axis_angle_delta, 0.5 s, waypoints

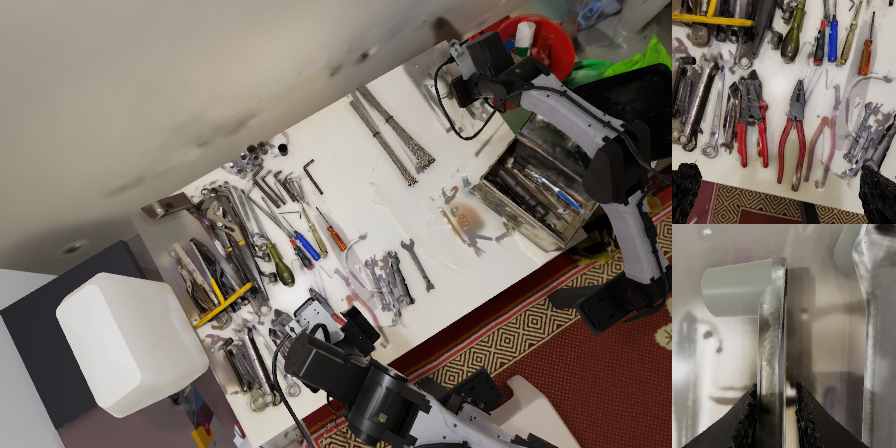R 612 -204 14, 46 -1 -89, -2 -100 0, 23. L 289 374 243, 40 7 -91, 17 -99 0, 94. Camera 316 335 1032, 16 -10 -98, -53 -85 0

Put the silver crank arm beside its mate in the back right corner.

right position: -1.4 0.1 9.2; rotation: 0.47 -0.60 0.65 0.6; gripper: 2.4
left position: 0.0 0.0 0.0; gripper: 9.4
